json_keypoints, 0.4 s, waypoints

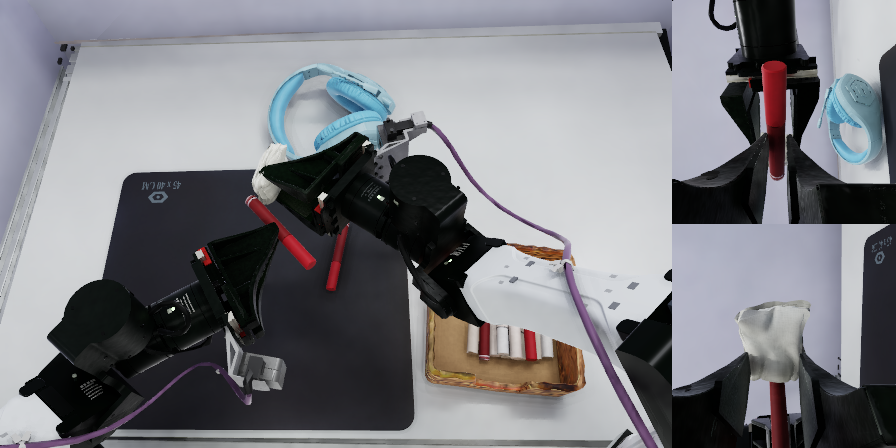R 328 80 215, 60 79 -8, -5 -5 -100, 37. L 250 80 215, 51 -86 -3, -3 2 -100, 13. Camera 10 -17 737, 44 5 -89, 2 -100 -4
{"right": {"points": [255.4, -15.5, 224.4, 329.3, 81.3, 243.8, 326.1, 78.2, 186.7]}, "left": {"points": [189.1, 182.8, 218.8, 249.8, 79.9, 198.4, 250.9, 79.3, 231.4]}}

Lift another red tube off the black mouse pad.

{"right": {"points": [247.9, -9.6, 224.8, 318.4, 88.0, 227.1, 317.5, 87.1, 207.1]}, "left": {"points": [189.1, 182.7, 221.4, 249.9, 79.6, 208.5, 250.4, 79.4, 228.5]}}
